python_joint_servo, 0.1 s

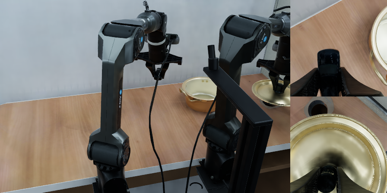R joints -66 87 -67 1 65 -10, 159 -423 148, 12 -15 -98, -76 -65 0, 23. L joints -35 107 -87 2 60 -7, 360 -75 132, 23 -15 -96, -46 -89 2, 28. Camera -640 216 693, 82 -20 -53, -23 -97 1
right.servo_j([-1.148, 1.527, -1.167, 0.014, 1.129, -0.178])
right.gripper.move(0.023)
left.servo_j([-0.619, 1.862, -1.516, 0.035, 1.047, -0.120])
left.gripper.move(0.028)

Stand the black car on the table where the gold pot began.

right.servo_j([-1.032, 1.499, -1.136, 0.017, 1.122, -0.159])
right.gripper.move(0.012)
left.servo_j([-0.513, 1.836, -1.440, 0.001, 1.015, 0.000])
left.gripper.move(0.017)
